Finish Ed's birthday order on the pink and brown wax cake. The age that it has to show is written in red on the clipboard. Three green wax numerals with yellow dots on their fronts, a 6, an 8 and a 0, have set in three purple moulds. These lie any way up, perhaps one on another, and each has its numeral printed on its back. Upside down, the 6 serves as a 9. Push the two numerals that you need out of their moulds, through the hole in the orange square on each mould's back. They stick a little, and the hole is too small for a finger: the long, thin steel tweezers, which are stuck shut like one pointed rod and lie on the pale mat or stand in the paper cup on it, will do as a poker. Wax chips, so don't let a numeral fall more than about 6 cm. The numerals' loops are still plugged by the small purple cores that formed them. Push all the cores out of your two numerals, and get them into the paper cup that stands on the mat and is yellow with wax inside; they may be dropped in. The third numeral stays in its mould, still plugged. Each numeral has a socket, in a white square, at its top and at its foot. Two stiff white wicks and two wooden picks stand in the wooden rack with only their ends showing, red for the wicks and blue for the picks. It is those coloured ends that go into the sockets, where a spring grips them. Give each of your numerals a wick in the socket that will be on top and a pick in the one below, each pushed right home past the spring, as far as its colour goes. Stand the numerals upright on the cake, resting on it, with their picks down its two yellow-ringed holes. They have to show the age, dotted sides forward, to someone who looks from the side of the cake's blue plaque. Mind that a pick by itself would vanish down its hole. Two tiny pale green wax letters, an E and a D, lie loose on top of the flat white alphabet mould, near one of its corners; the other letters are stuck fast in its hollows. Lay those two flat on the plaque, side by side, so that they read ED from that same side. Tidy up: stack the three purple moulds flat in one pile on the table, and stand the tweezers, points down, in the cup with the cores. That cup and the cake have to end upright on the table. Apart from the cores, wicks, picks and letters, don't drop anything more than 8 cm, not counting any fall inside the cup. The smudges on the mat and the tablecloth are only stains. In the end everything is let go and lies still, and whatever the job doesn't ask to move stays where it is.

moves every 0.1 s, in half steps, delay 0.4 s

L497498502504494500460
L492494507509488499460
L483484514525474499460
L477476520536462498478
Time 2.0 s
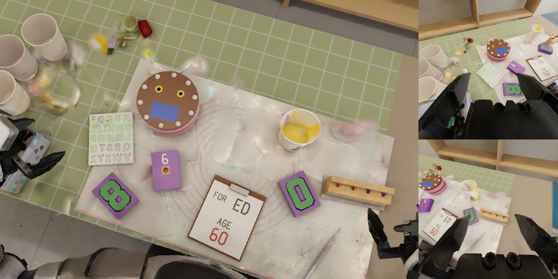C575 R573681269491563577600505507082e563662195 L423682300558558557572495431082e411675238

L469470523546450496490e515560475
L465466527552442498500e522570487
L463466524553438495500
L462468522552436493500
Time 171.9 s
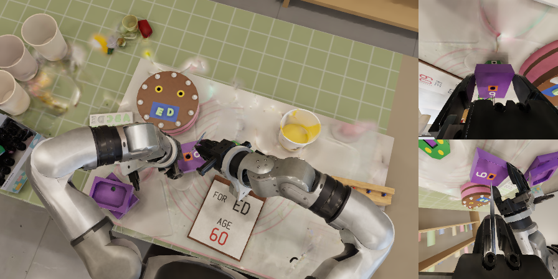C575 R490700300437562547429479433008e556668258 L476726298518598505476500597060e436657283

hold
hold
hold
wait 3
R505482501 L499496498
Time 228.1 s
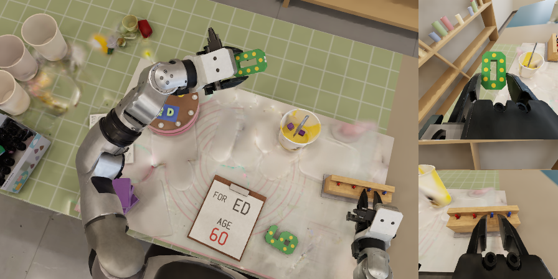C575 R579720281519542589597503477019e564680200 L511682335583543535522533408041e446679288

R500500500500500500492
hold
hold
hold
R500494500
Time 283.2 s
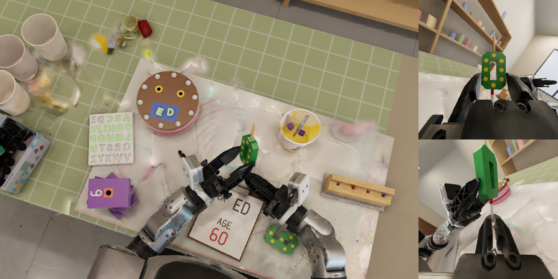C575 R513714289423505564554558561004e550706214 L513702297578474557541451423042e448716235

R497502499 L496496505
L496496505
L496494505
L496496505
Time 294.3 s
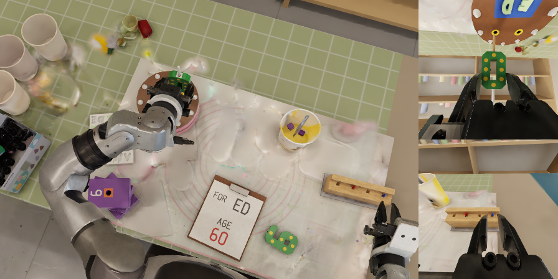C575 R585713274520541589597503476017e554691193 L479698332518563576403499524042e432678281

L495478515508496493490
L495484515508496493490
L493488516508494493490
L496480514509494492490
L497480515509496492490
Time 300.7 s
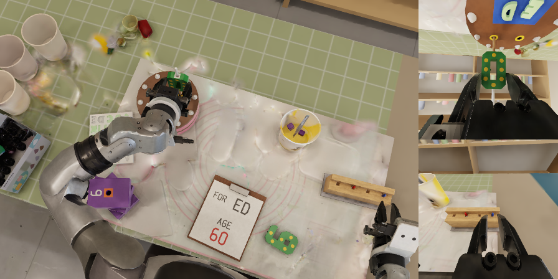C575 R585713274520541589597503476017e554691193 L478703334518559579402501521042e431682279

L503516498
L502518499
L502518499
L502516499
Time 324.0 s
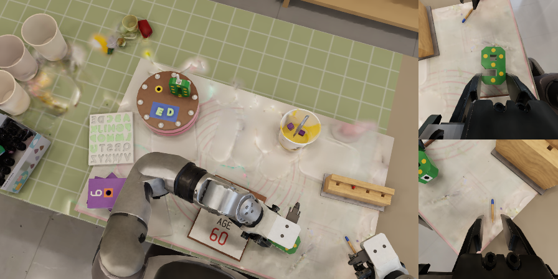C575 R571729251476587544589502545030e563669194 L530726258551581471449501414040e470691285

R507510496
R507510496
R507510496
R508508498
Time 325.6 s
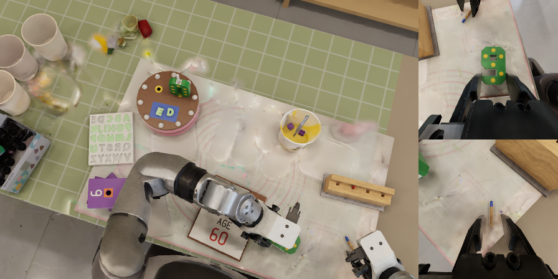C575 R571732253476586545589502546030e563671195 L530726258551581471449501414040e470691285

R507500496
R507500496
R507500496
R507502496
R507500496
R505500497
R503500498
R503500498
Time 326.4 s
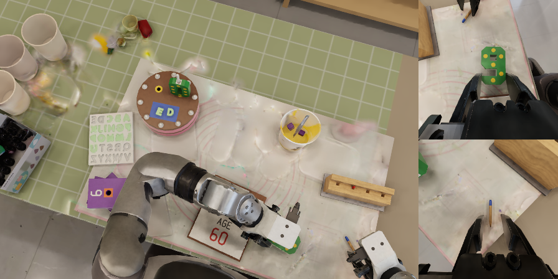C575 R572732252476586544589502546030e563671195 L530726258551581471449501414040e470691285

R503500498
R505500497
R505500497
R503500498
R503500498
R503500498
R505502497
R503500498
R503500498
hold
R503500498
R503502498
R503502498501502497470
R503502498499502498470
R503500498499502498483
R503500498
R503500498
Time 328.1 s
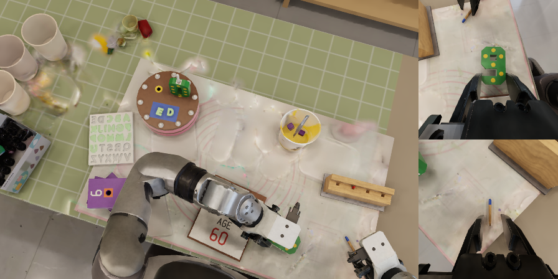C575 R572732252476586544589501546011e563671195 L530726258551581471449501414040e470691285

hold
R503494498
R503488498
R499466510504494495497
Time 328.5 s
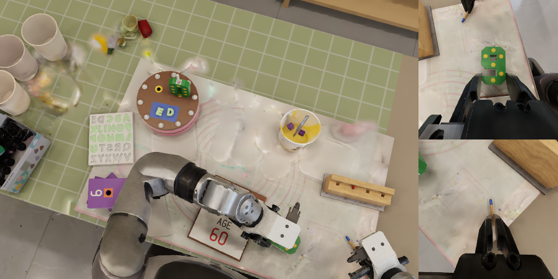C575 R572732252476587544589501545004e563671195 L530726258551581471449501414040e470691285

R495446524509488492497
R489434553524470477497
R483432579535456464497
R477430592540446454497
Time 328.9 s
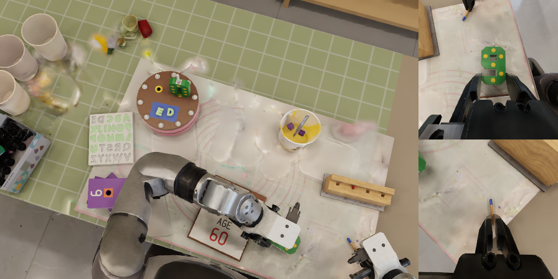C575 R573730251478587543589500545004e563669195 L530726258551581471449501414040e470691285

R474430591541446451497
R469426585543448450497 L501492509502498496490e495488507
R466422580544448449497 L501484518503496494490e490486510
R459416572546450448497 L501460534509490483490
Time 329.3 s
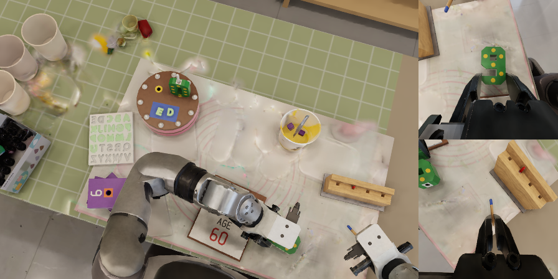C575 R570720262482584552575478562004e564666196 L530726258551581471449501414040e469690285

R456410567546452448497 L503442549513484474490
R452408560547454445497 L504420571519478466490
R449404555547456445497 L505410580521474460490
R458404543547460445497 L505402585522474457490
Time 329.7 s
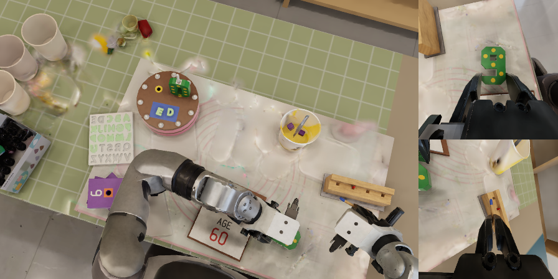C575 R564708275488574567542443571004e565664199 L530723261555580474452505413040e467689286

R466402533544462449497 L505398585522474455490
R480414521539470456497 L506400582523474456490
R488424511533476465497 L508404581524474458490
R496448505521486476497 L508418569521478465490
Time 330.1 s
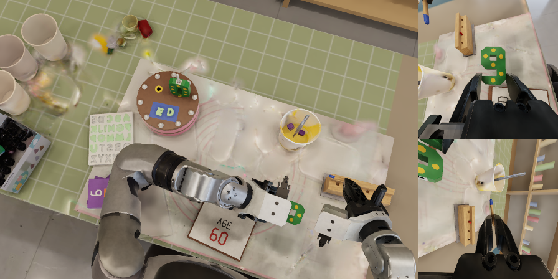C575 R556693284489558581503419559004e566663201 L530710275573568493468524408040e460686288

R498464504514490485497 L505432560517482469490
R504480502508498493497 L502454540511488480490
R505488501505500497497 L501468530508490486490
R506492503 L503482517505494493490
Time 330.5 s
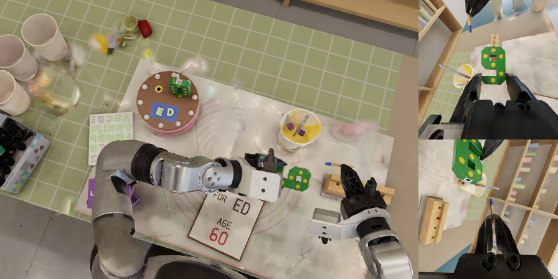C575 R552681286486545588475412540004e566663201 L531695288586550511489540409040e453684289

R505494501 L501490513502496496490
R505494501 L502494511
R504494502 L501494509
R504494502 L501494509
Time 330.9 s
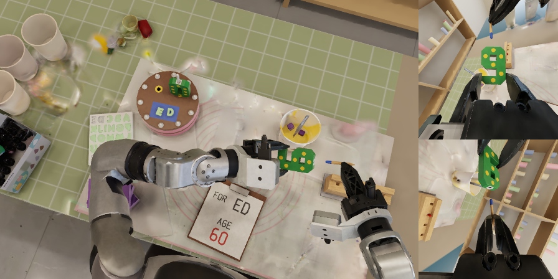C575 R552680286486543589472412538004e566663200 L531689292589542517497544411040e452684289

R505494501 L500494507
R504494502 L500494507
R504494502 L500494507
R504494502 L500494507
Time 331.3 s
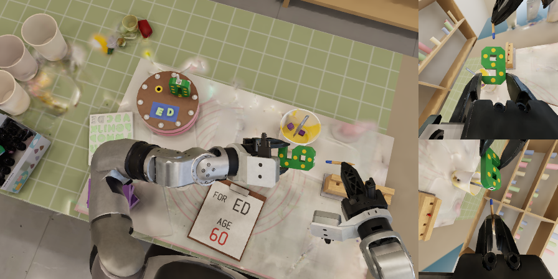C575 R552680286486543589472412538004e566663200 L531689292589542517497544410040e452684288

R505494501 L500494507
R505494501 L500494507
R505496501 L501494506
R503496501 L500496504
R503496501 L501498502
R503496501 L501498502
R503496501
R503496501
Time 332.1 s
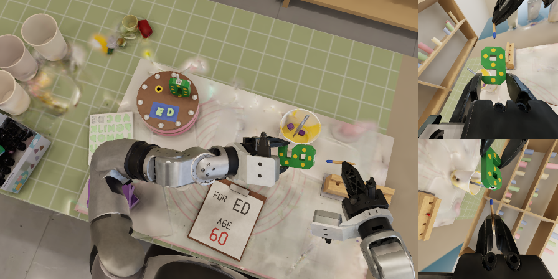C575 R552679287486543589472412538004e566663200 L531689293589541518498545411040e452684289

R503496501
R503496501
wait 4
R492502502501502502497
R486506504
R482508506502502503497
R486510504
R488510503
R488510503500502500497
R486510504
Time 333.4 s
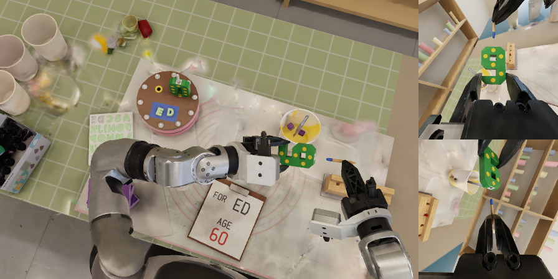C575 R551679287487541590474411536004e566663201 L531689293589541519498545411040e452684289

R488510503500504500497
R488508503
R492508502
R496506500
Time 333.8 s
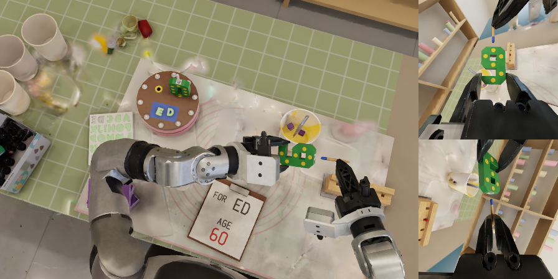C575 R549680288488540591475410536004e566663201 L531689293589541519498545411040e452684289

R497506499
R497504499
R499504498
R497504499
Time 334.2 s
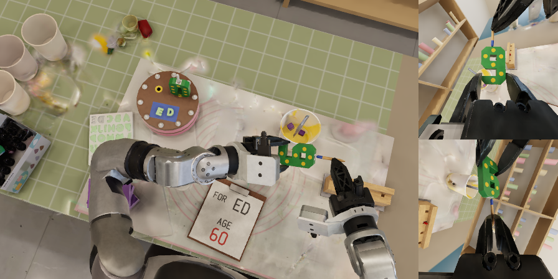C575 R548680288489539591475410536004e566662202 L531689293589541519498545411040e452684289

R497504499
R497504499
R497504499
R497504499
R497504499
R497504499
R497504499
R497506499
R497506499
R497506499
R497504499
R497504499
R497504499
R497504499
R497504499
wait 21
R500500500500498500497
hold
R500500500498496501497
R503500501498496501497
R501500502
hold
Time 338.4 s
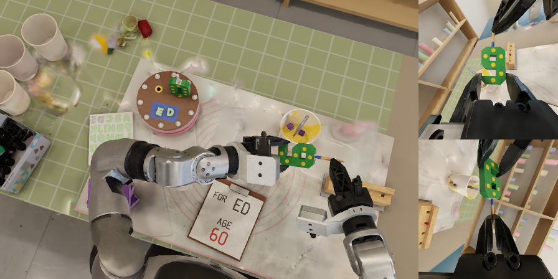C575 R547681288488540591475410536004e566662202 L531689293589541519498545411040e452684289

R498500501
R498500501
R496500500
R496500500
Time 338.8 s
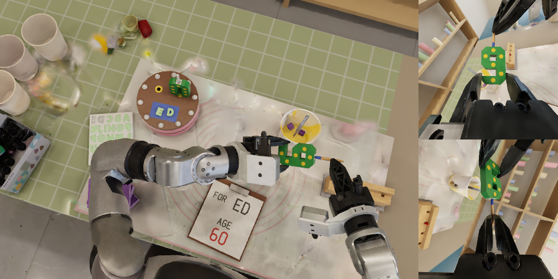C575 R548681288486541590473411536004e566662202 L531689293589541519498545411040e452684289

R492502502
R489504504
R486504504
R485504502
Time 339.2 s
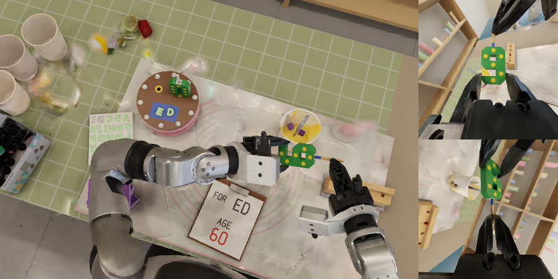C575 R547681288487541590474411537004e566661203 L531689293589541519498545411040e452684289

R483506503
R483506503
R487504501 L501498495
R493502500 L502498496
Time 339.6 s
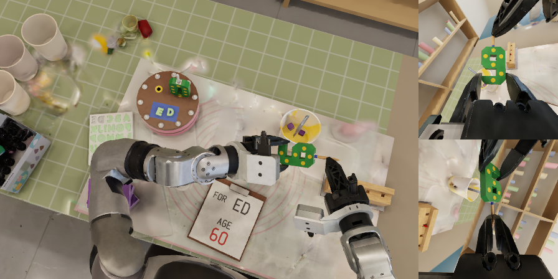C575 R546682289488541590474411537004e567660204 L531689294589541519498545411040e452684289

R495500499 L502498496
R495500499 L502498496
R493500500 L502498496
R493500500 L502498496
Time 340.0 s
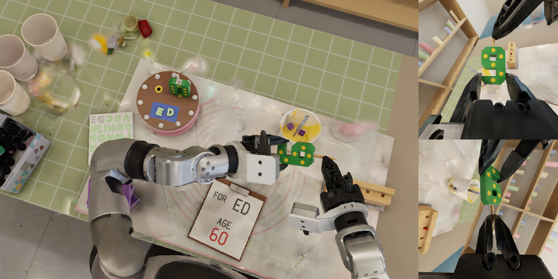C575 R545682290488540591474411537004e567659205 L531689294589542520499545411040e451684289

R495500499 L501498497
R495500499
R495500499
R495500499 L502498496
R495500499 L502498496
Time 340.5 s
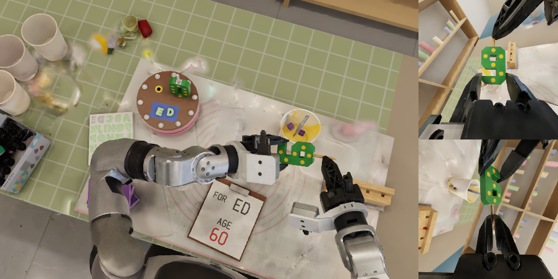C575 R545682290488541591474411537004e567659205 L531689294589542520499545411040e451684289

R495500499
R493500500
R495500499
R495500499
R495500499
R495500499
R495500499
R495500499
R495500499
R495500499
R495500499
R495500499
R496500500500498500515
R496500500500498500515
R496500500500498500511
R505498501 L491510512500494504490
R505500501 L493510511500494504490
R506498503 L495506507
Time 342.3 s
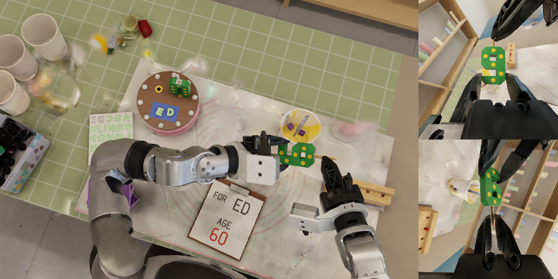C575 R543683289485541590474411536015e567659205 L532687292591539517497545411040e452684289

R508500502 L494506506
R512496497 L496504505
R517494493 L496504505
R529488478501508506500 L497504506
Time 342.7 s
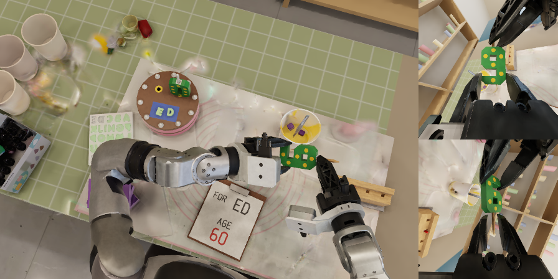C575 R543683289485541590473411536017e567659205 L532688293590540518498546411040e452684289

R540484470501510509500 L497504506
R542506473502524531500 L497504506
R537526483501534550500 L497504506
R535546489501544569500 L497504506
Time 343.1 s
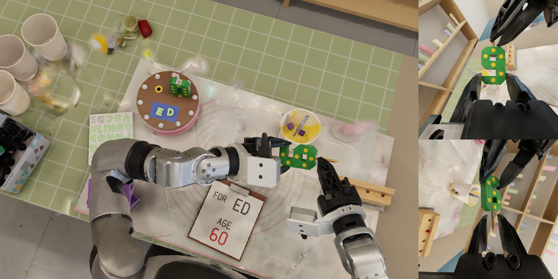C575 R544682287484541590476410536017e566662202 L532688293590540518498546411040e452684289

R536556491499546574500 L496504505
R538560490499548574500 L496504505
R535562489498546573500 L497504506
R534562487496546574500e487536489 L497504506
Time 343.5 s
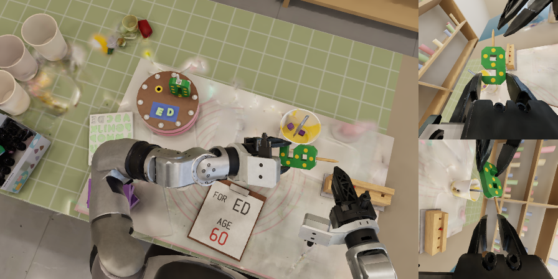C575 R550684284489535593505407535017e564670196 L532688293590540518498546411040e452684289

R534564487496544574500e483536491 L497504506
R536564486497546575500 L497504506
R538564485497546575500 L497504506
R533566485496544574500 L497504506
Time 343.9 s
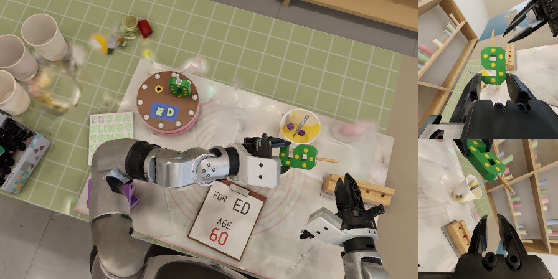C575 R556692283500530595553419526017e561678193 L532688293590540518498546411040e452684289

R532568484496544574500 L497504506
R528566484497540571500 L497504506
R526562485495538568500e478532501 L496504505
R520552486495530556500e486522504 L498504504
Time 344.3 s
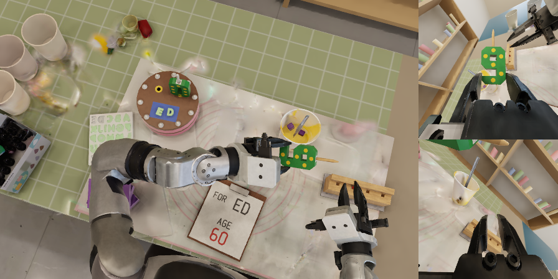C575 R562700281512531594587451505017e557686192 L532688293590540518498546411040e452684289

R514544488495524547500 L498502504
R507530492497516532500
R503520494497510518500
R500512496498504508500
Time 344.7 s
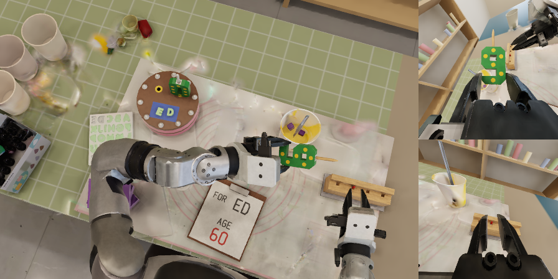C575 R568709280520537591598489483017e552693193 L531688293589541519498545411040e452684289

R498508497
R496506498
R496504498
R496502498
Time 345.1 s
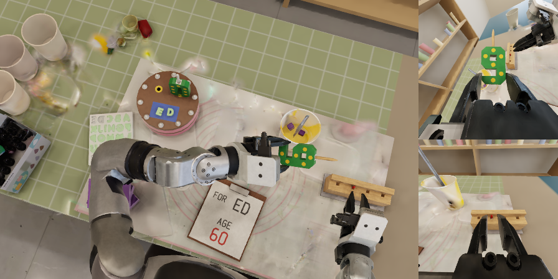C575 R570713279522540589597502475017e551695193 L531688293589541519498546411040e452684289

R496504498
R495504499
R495504499
R495504499
R494504497
R494504497
R494504497
R494504497
R494504497
R494504497
R494504497
R495504499
R497504499
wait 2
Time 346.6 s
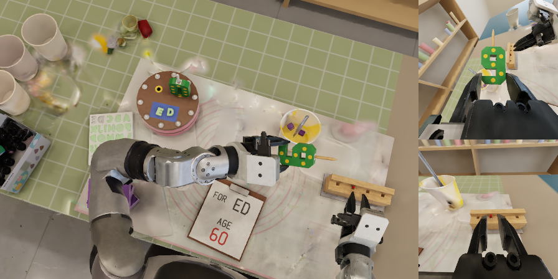C575 R570713279522540589597503474017e551695193 L531688293589541519498545411040e452684289

hold
R501514506
R502522511
R503528512
R503524512
R502520511
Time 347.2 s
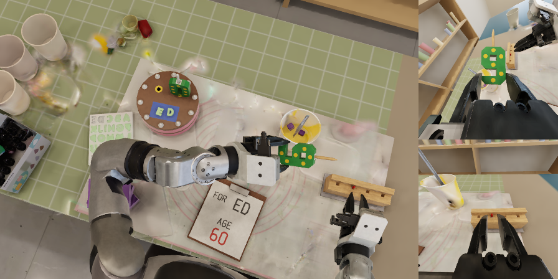C575 R570714279522540589597504474017e551696194 L531689293589541519498545411040e452684289

R501516509
R502512511
R501510513
R502508515
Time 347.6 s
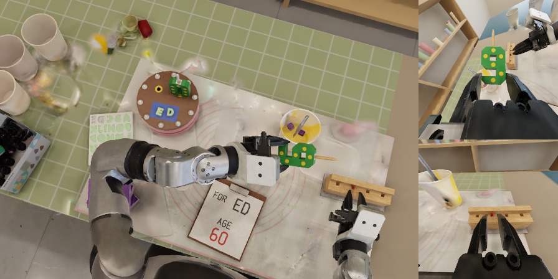C575 R570717281522541589597504474017e550698196 L531689293589541519498545411040e452684289

R501506509
R500504504
hold
hold
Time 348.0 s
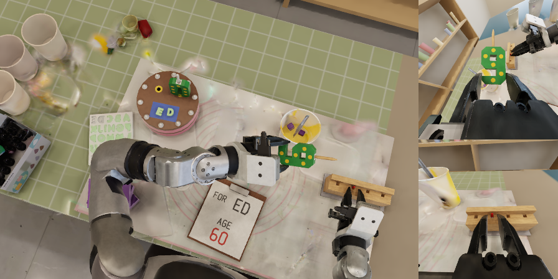C575 R570719283522541589597504474017e551699197 L531689293589541519498545411040e452684289

hold
hold
hold
hold
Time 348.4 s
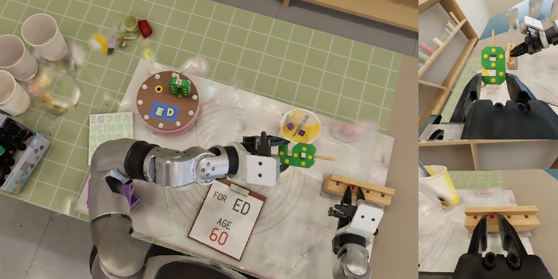C575 R571720283522541589597503474017e551699198 L531689293589541519498545411040e452684289

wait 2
R500500500498500501483
R498500501498500501483
R500500500498500501493
hold
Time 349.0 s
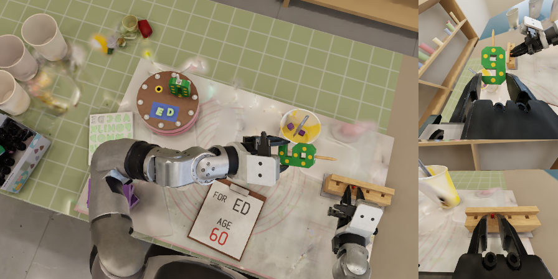C575 R571720283522541589597503475017e551699198 L531689293589541519498545411040e452684289

hold
hold
R499494498
R499488498
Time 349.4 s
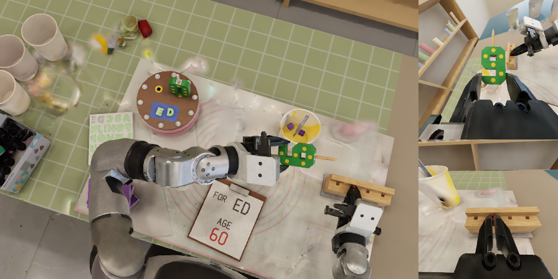C575 R570720283522541589597503475004e551699198 L531689293589541519498545411040e452684289

R500472500
R502458499
R500448500
R500444500
R500454500
R502464499
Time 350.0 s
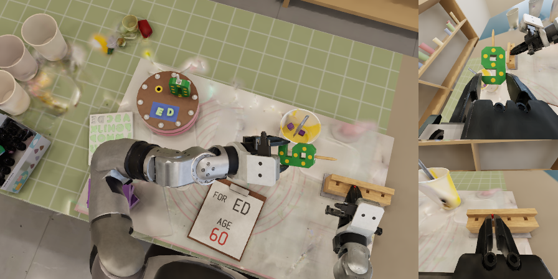C575 R570716283521542588597503475004e552698198 L531689293589541519498545411040e452684289

R502466499
R503460501
R482444508488476491497
R462432515476454482497
